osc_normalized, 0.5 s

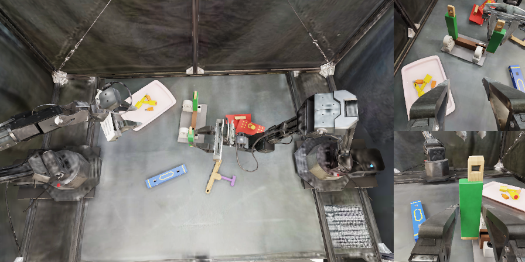R 95 21 97, 14 99 -1, 99 -14 -1, 30. L 138 201 199, 25 -73 -64, -95 -32 -1, 49. Camera -171 24 869, 35 -2 -94, -4 -100 1

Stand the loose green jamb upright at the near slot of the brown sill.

[0.011, -0.002, -0.006, 0.000, 0.000, 0.000, 1.00, 0.000, 0.000, 0.000, 0.000, 0.000, 0.000, -0.62]
